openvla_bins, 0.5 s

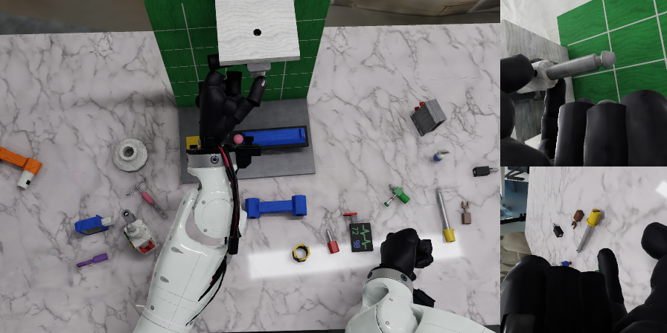R 322 186 1034, 50 38 78, -26 92 -29, 35, tips -21 -133 199, -8 -174 194, -30 -137 94, -13 -136 82, 2 -128 80. L 10 -151 827, 81 -46 -38, -36 -89 29, 22, tips -31 152 184, -21 171 180, -29 139 85, -18 136 76, 1 130 70. Camera 1124, 0 -29 -96

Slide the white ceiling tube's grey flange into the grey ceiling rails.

128 128 128 128 128 128 109 128 128 128 128 128 128 128 128 128 128 128 128 128 128 128 127 119 131 128 127 128 0 128 128 128 128 128 128 128 128 128 128 128 128 128 128 128
